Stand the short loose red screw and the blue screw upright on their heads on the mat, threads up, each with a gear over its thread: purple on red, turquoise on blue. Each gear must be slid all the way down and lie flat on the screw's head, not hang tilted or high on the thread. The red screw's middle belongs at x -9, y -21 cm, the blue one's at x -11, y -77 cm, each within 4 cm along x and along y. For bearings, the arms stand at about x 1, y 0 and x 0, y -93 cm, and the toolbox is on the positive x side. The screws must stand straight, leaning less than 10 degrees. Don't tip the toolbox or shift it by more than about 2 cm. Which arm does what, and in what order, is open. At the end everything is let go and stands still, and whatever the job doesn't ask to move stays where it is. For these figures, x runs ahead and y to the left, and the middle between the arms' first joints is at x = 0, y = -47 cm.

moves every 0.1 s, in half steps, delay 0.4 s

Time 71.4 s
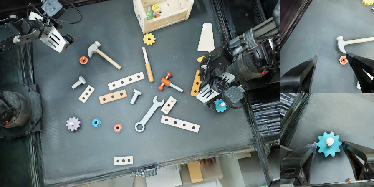C579 R578710279543573447422501437053 L435679341537582544573503432059

R484462499
R477440501
R470426506
R472424515
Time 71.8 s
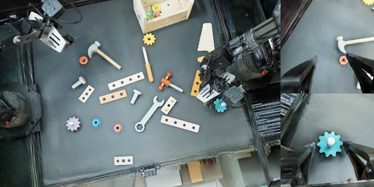C579 R578710279544573447422501437058 L435679341537582544573503432059

R477428522
R483444523
R487456522
R487474514
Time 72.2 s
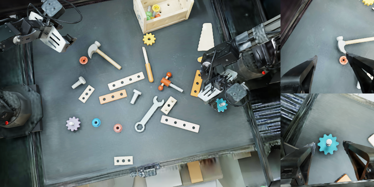C579 R577701280545573448423502436058 L435679341537582544573503432059

R486484507
R485490501
R485492501
R485492501
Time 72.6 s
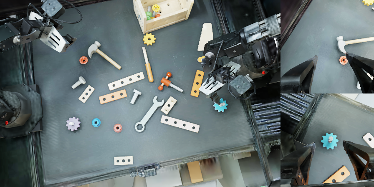C579 R576692284545573448423502436058 L435679341537582544573503432059

R485492501
R488494499
R492496498
hold
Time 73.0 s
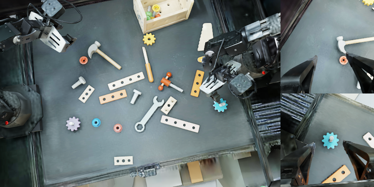C579 R576692284545573448423502436058 L435679341537582544573503432059

hold
hold
hold
hold
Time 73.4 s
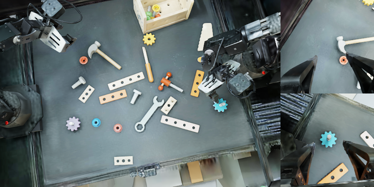C579 R575691284544573448423501437058 L435679341537582544573503432059

hold
hold
hold
hold
